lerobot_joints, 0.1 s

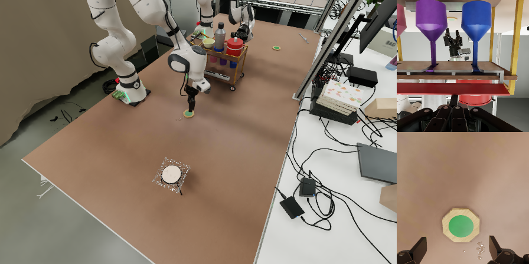R joints 2 8 5 -145 -9 144 -20, 414 -483 64, -14 -10 -98, 58 -82 0, 88. L joints 0 23 -25 -130 -109 109 -26, 458 73 240, 3 -100 1, 100 3 -2, 0. Camera 825 -1088 780, -30 52 -80, 87 49 -1
{"right_j1.pos": 2.0, "right_j2.pos": 8.3, "right_j3.pos": 5.3, "right_j4.pos": -145.3, "right_j5.pos": -8.9, "right_j6.pos": 143.6, "right_j7.pos": -19.9, "right_grip.pos": 100, "left_j1.pos": -0.3, "left_j2.pos": 23.2, "left_j3.pos": -24.6, "left_j4.pos": -130.3, "left_j5.pos": -108.8, "left_j6.pos": 109.2, "left_j7.pos": -25.6, "left_grip.pos": 0}

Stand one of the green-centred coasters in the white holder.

{"right_j1.pos": 2.0, "right_j2.pos": 8.3, "right_j3.pos": 5.3, "right_j4.pos": -145.3, "right_j5.pos": -8.9, "right_j6.pos": 143.6, "right_j7.pos": -19.9, "right_grip.pos": 100, "left_j1.pos": -1.1, "left_j2.pos": 27.2, "left_j3.pos": -24.1, "left_j4.pos": -127.8, "left_j5.pos": -107.7, "left_j6.pos": 110.2, "left_j7.pos": -23.2, "left_grip.pos": 1}
